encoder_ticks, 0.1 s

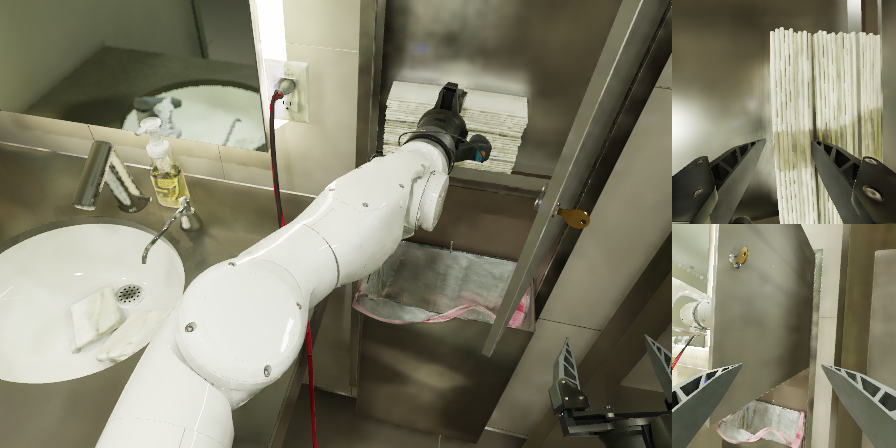R joints -131 -75 99 -139 14 -2 4, 419 -198 207, 96 18 20, 17 -98 6, 84. L joints -3 -90 29 -34 -29 13 3, 841 -25 230, 95 -26 -18, -18 5 -98, 53. Camera 78 64 712, 69 10 -72, 15 -99 0
559,1199,3170,465,2212,2020,2092,84,2019,1024,2379,1666,1723,2200,2078,53

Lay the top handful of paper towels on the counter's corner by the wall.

559,1199,3170,465,2212,2020,2092,84,2049,969,2383,1787,1726,2152,2053,54
